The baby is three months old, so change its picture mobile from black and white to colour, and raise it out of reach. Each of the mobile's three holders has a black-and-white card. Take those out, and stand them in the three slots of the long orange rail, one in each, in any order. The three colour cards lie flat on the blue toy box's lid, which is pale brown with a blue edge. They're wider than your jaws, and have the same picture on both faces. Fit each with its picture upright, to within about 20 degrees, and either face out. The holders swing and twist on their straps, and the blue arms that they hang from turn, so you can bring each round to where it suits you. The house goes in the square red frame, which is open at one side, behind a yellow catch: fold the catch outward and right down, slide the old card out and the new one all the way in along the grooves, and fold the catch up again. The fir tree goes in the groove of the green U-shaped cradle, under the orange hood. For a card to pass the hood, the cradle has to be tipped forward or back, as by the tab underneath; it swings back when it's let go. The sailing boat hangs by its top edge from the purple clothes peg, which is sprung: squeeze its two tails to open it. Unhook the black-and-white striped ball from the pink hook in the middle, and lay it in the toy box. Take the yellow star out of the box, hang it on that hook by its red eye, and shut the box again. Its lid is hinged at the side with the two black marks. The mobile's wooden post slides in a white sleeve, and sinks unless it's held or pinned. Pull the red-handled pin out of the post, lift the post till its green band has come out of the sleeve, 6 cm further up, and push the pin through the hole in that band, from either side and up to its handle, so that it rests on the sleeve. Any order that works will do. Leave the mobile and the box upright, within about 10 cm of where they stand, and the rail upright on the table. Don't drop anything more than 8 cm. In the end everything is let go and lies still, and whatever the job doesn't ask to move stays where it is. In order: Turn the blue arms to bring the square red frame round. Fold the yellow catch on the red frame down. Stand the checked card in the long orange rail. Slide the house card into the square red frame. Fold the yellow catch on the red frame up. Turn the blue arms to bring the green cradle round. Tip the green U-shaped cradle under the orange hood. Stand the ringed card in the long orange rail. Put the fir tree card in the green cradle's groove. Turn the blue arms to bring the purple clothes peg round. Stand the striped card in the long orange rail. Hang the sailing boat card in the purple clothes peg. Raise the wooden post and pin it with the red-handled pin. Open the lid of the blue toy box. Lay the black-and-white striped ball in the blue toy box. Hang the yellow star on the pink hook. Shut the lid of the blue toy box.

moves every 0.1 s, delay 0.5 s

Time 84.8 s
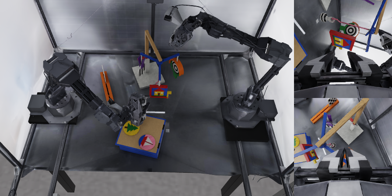C555 R525717474452585521540500592000 L502748419557531576502407537033

R499525501
R500535500
R501538499
R502526499
R503512500
R507504496
R511502492
R514501489501499500500
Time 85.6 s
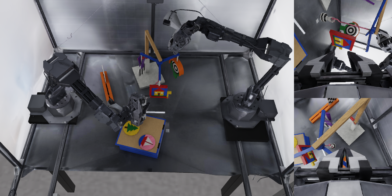C555 R524726474452585521540500592000 L502748419557531576502407537033

R513501487501498500500
R512501485500497500500
R512502482500496499500
R512502479500495499500
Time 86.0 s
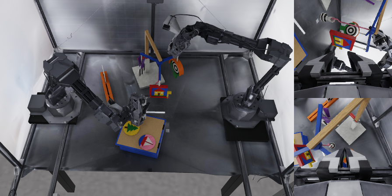C555 R525729474452585521540500591000 L502748419557531576502407537033

R512503475500494499500
R509504470500492499500
R507504466500490499500
R502506464500489498500
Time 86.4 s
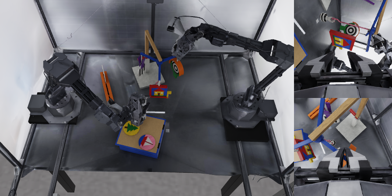C555 R529729470451585521539500592000 L502748419557531576502407537033

R498505463500489499500
R492506464500488498500
R488505466500489499500
R484506471500490499500
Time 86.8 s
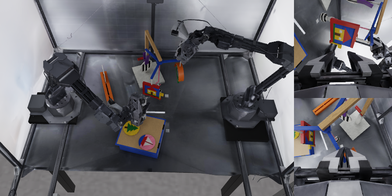C555 R532728462449584518532500595000 L502748419557531576502407537033

R481503476500491499500
R480501481500493500500
R481502484500494500500
R483501488501495500500
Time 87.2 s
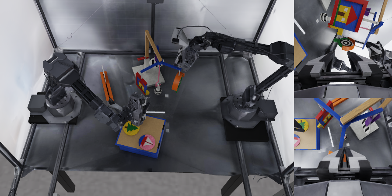C555 R529729451448585511521500598000 L502748419557531576502407537033

R483501490501496500500
R486500492501497500500
R487500493
R489500494
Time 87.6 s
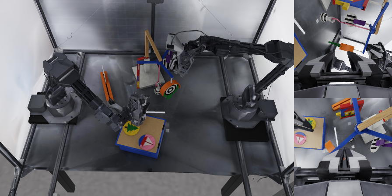C555 R523729445448585507514500599000 L502748419557531576502407537033

R489500495
R493499496
R496499496
R499499496
